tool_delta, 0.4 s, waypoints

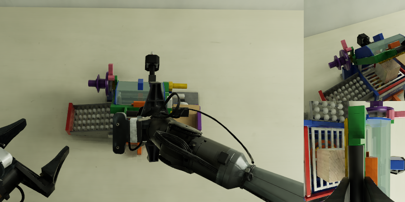R 9 649 264, -24 79 56, 1 -58 82, 14. L -187 574 179, 49 32 81, 86 1 -52, 99. Camera 849, 3 91 42, 100 -4 0

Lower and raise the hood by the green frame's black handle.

R500544493492500497497 L500500500500500500501
